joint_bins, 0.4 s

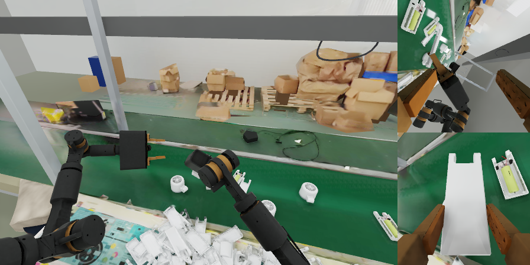R joints 140 -128 63 61 -13 -79 -116, 593 15 134, 61 31 -73, -18 -84 -51, 36. L joints -135 -107 69 -69 -58 94 -46, 628 153 214, 18 -98 -10, 50 0 87, 56. Base. Camera 54 1 654, 84 1 -54, 1 -100 -1

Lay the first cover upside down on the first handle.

129 125 84 81 100 128 112 93 128 128 128 129 128 128 128 197 128 128 128
